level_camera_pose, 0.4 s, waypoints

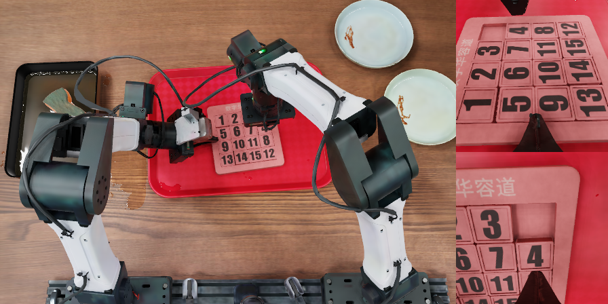R 71 866 340, 6 100 -3, 99 -5 12, 0. L -46 891 306, 85 51 10, 11 0 -99, 0. Camera 918, -1 95 30, 100 1 0
R518717335506600497599495512000 L489723327585551510511500401000

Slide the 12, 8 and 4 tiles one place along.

R521720314496595470599508512000 L487727326582556510514498401000
